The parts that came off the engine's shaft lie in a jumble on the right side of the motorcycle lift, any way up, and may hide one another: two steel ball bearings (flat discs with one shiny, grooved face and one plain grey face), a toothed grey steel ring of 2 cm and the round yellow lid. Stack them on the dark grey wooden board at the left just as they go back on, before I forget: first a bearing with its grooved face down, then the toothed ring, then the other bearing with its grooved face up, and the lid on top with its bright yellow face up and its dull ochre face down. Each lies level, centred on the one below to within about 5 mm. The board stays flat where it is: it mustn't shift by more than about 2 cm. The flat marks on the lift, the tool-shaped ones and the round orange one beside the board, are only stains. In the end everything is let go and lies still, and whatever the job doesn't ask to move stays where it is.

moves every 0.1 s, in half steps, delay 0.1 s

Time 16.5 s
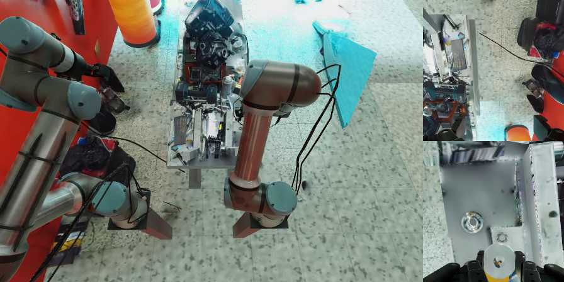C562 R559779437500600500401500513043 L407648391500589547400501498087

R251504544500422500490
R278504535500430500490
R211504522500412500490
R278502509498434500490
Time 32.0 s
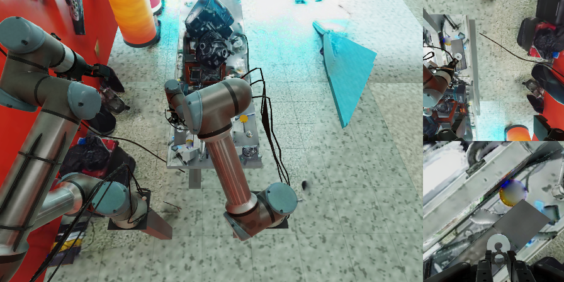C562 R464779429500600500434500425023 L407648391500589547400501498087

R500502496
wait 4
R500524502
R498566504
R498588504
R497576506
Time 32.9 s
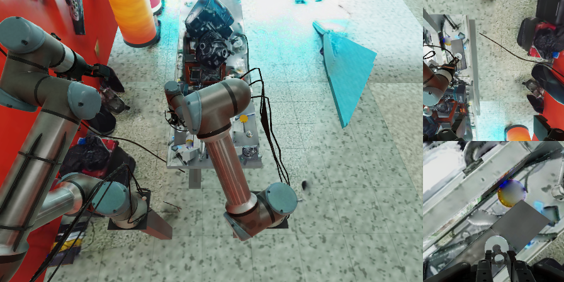C562 R464783429500600499434499425023 L407648391500589547400501498087

R498554504
R498530504
R498514504
R498506504
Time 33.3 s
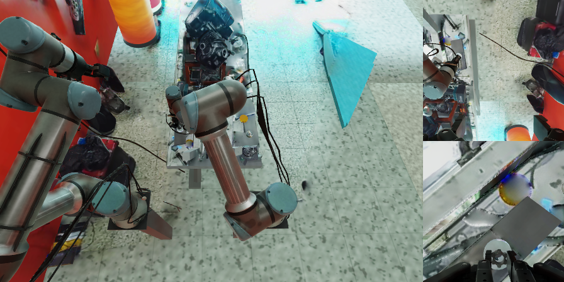C562 R464790429500600499434499425023 L407648391500589547400501498087

R498502504
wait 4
R500502500
R500506500
R500508498
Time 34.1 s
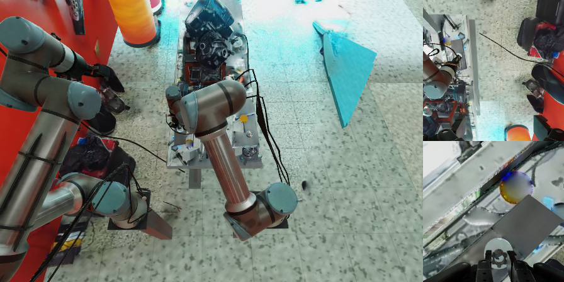C562 R463790429500600499434499425023 L407648391500589547400501498087

R502512498
R502510498
R500510498
R500508498
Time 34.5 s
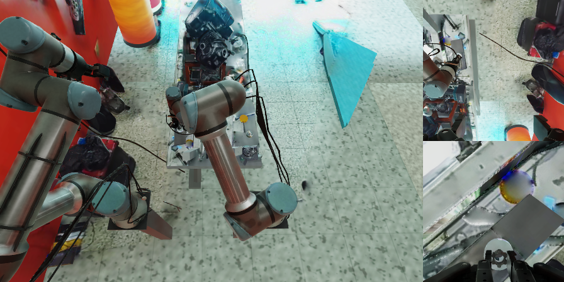C562 R463791429500600500434500425023 L407648391500589547400501498087

R502506498
R500504500500500500537
R500502500500500500537
R500502500500500500537
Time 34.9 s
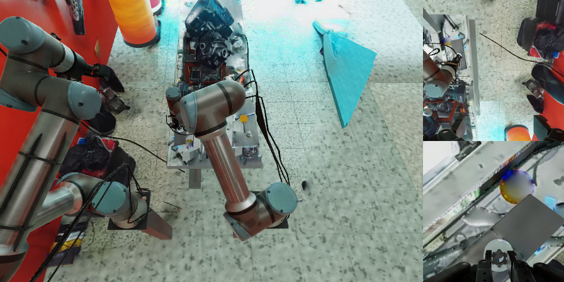C562 R464792429500600499434499425026 L407648391500589547400501498087

R500500500500500500537
R500498500500500500531
R500498500500500500516
R500472500
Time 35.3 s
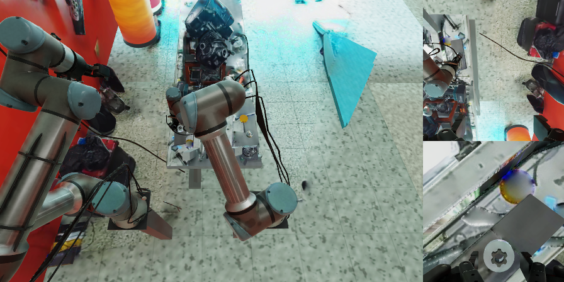C562 R464792429500600499434499425060 L407648391500589547400501498087

R500448500
R500422500
R500404500
R500422500
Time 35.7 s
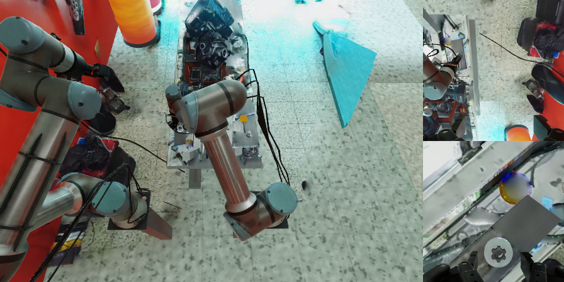C562 R463785429500600499434499425060 L407648391500589547400501498087

R502444498
R502466498
R502482498
R500490500
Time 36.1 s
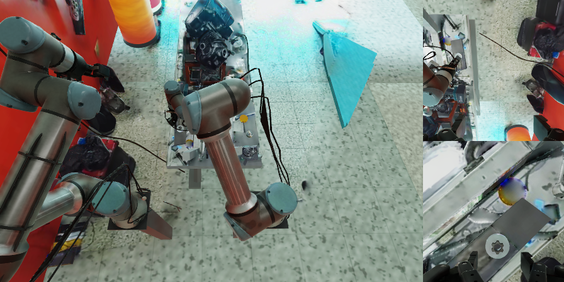C562 R464780429500600499434499425060 L407648391500589547400501498087

R500494500
R500496500
hold
hold
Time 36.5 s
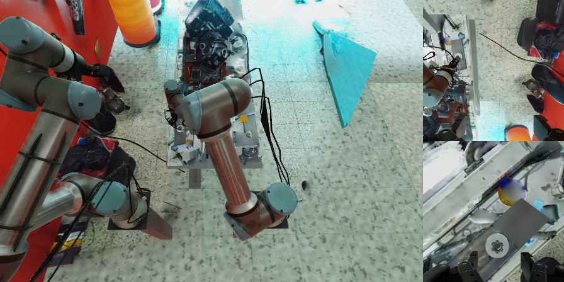C562 R464779429500600499434499425060 L407648391500589547400501498087

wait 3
R519502508
R571504525500502500500
R650504549500504500500
R740504563502506500500
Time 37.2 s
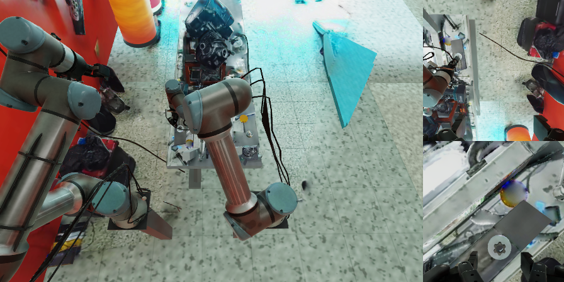C562 R471779432500600499434499425060 L407648391500589547400501498087

R713504554
R774504548502506500500
R708502530
R769502516500508500500
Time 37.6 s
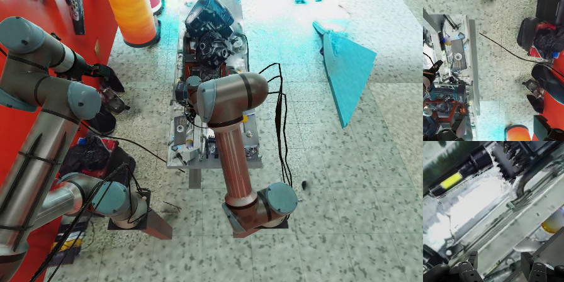C562 R501780438500600500432500427060 L407648391500589547400501498087

R706502506
R764502486500508500500
R702502485
R745500460500506500500
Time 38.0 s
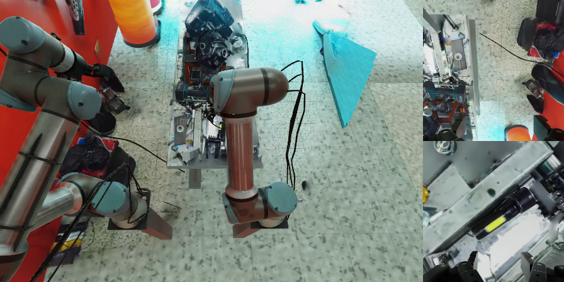C562 R529780438500600500430500429060 L407648391500589547400501498087

R765498436500508500500
R715498443500506500500
R713498425500506500500
R685498422
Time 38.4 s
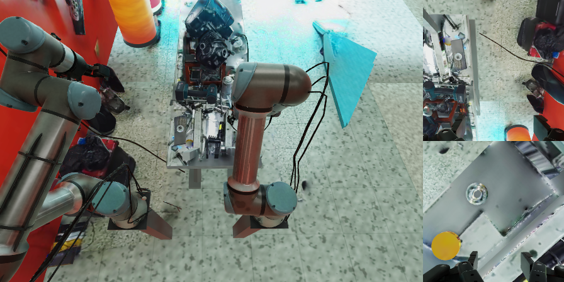C562 R557780431500600500428500431060 L407648391500589547400501498087

R649498430500504500500
R605498449
R563498467
R532498483
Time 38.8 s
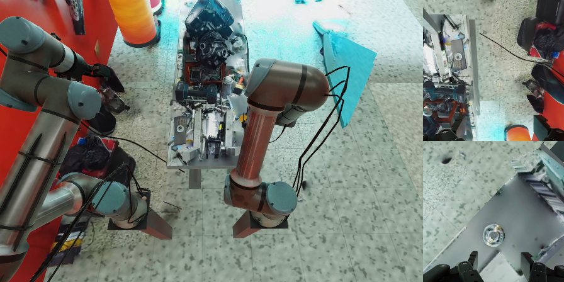C562 R570780424500600499427500432060 L407648391500589547400501498087

R515498492
R506500497
hold
R496500504
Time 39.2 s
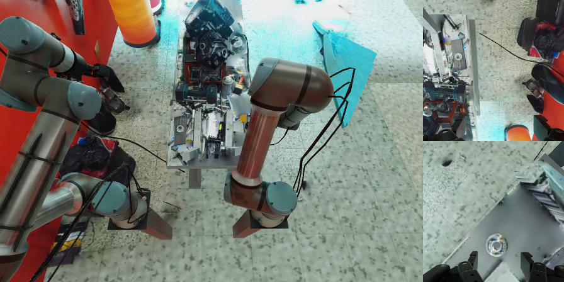C562 R573780423500600500427500432060 L407648391500589547400501498087

R494500505
R494500505
R494500505
R496502500
hold
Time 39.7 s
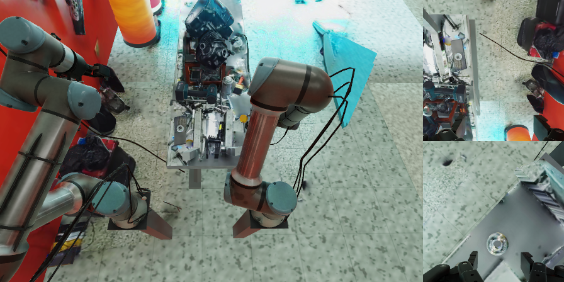C562 R573779423500600500427500432060 L407648391500589547400501498087

hold
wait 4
R502532502
R502592504
R500624502
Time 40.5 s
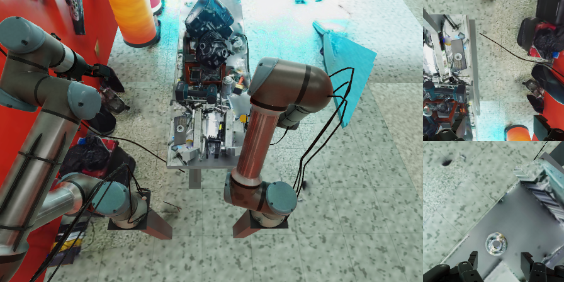C562 R572782423500600499427499432060 L407648391500589547400501498087

R500608504
R500578502
R500544502
R500522502
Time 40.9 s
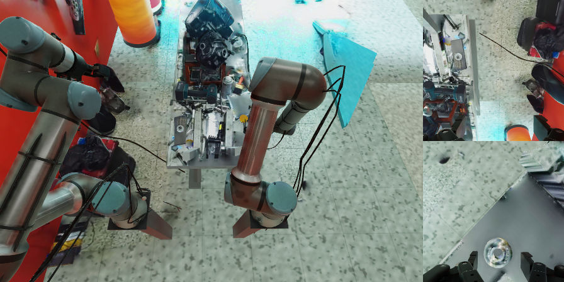C562 R572795423500600499427499432060 L407648391500589547400501498087

R500510502
R500504502
hold
hold
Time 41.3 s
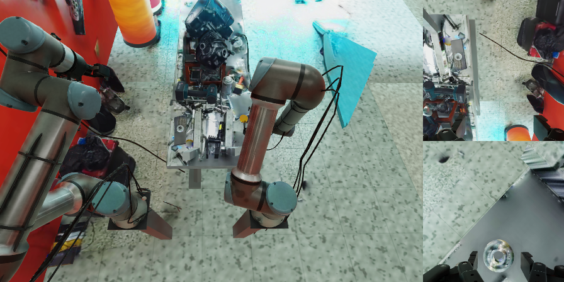C562 R572796423500600500427500432060 L407648391500589547400501498087

R500496500
R500496500
R500496500
R500496500
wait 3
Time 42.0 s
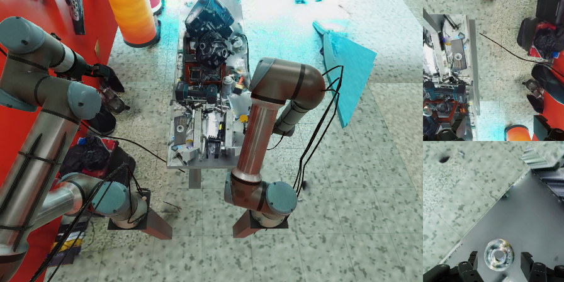C562 R573795423500600500427500432060 L407648391500589547400501498087

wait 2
R500508500
R500512500
R500520500
R500526500
R500526500
R500524500
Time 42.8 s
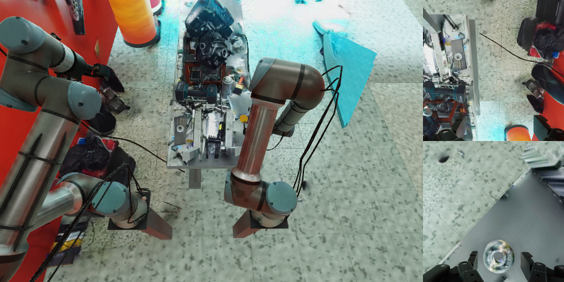C562 R572798423500600500427500432060 L407648391500589547400501498087

R500518500
R500514500
R500508500500500500460
R500504502500500500460
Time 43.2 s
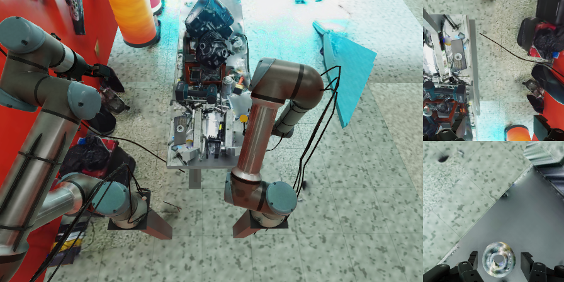C562 R572799423500600500427500432060 L407648391500589547400501498087

R500502502500500500460
hold
R500502500500500500460
R500502500500500500460
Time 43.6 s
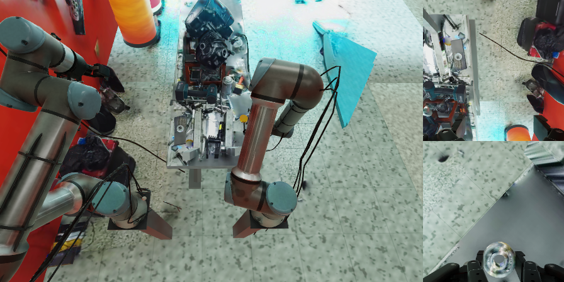C562 R573799423500600500427500432044 L407648391500589547400501498087

R500460498500500500460
R500418498500500500460
R500378498
R500350500
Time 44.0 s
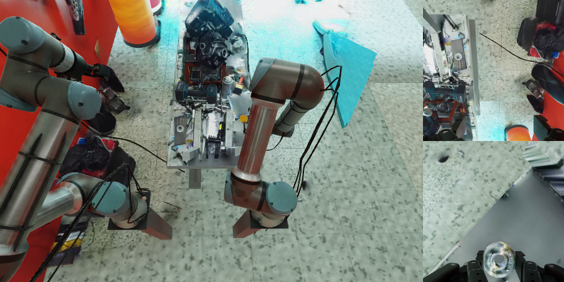C562 R573792423500600500427500432044 L407648391500589547400501498087

R500378500
R500412498
R500448498
R500474498
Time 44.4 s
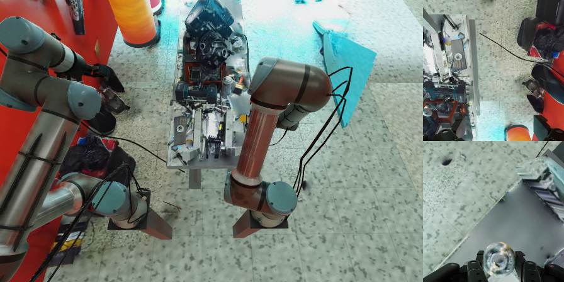C562 R573781423500600500427500432044 L407648391500589547400501498087

R500486498
R500494498
hold
hold
